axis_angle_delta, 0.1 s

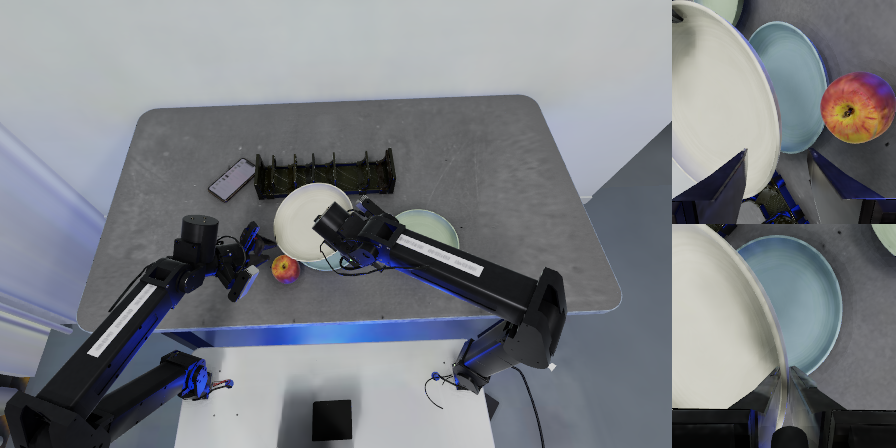R 262 -36 169, 48 14 -87, -53 -74 -41, 5. L 255 132 161, 43 -63 -65, -40 51 -76, 38. Camera -96 -18 889, 49 0 -87, -3 -100 -1

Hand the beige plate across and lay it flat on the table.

right position: 0.0 0.0 0.0; rotation: 0.44 0.73 0.52 0.1; gripper: 0.0
left position: 0.1 -0.2 -0.2; rotation: -0.44 0.14 -0.89 0.1; gripper: 3.8
